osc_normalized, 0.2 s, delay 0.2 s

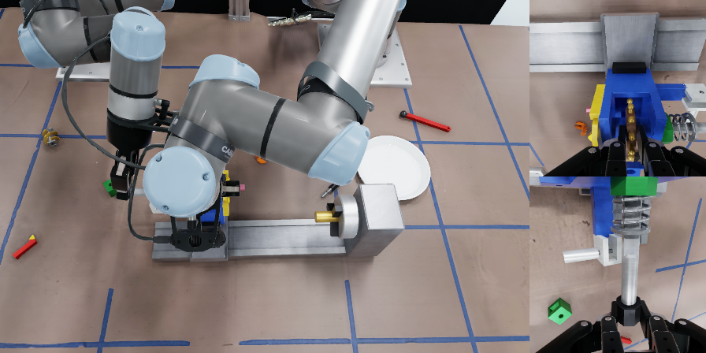R 531 -213 136, 41 -24 -88, 91 2 42, 27. L 542 -55 153, -43 -1 -90, 2 -100 0, 15. Camera 869 17 792, -49 6 -87, 2 100 5

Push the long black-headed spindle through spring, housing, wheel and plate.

[0.000, 0.000, 0.000, 0.000, 0.000, 0.000, 1.00, 0.033, 0.002, 0.071, 0.000, 0.000, 0.000, 0.67]
